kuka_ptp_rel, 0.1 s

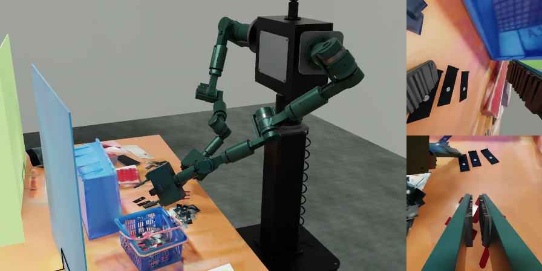R joints -64 105 33 -51 -34 61 82, 444 -3 49, 74 9 -66, 11 -99 -1, 8. L joints 41 114 -128 -13 67 1 -99, 605 39 51, 73 -46 -51, 35 -39 85, 80. Camera 932 1682 911, -31 -89 -34, -94 34 0

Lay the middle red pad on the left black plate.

R: PTP_REL {A1 -0.01, A2 -0.29, A3 -0.11, A4 -0.91, A5 0.36, A6 0.53, A7 -0.42}
R: GRIP(4.9)
L: PTP_REL {A1 0.16, A2 0.13, A3 0.29, A4 -0.19, A5 -0.02, A6 0.06, A7 -0.04}
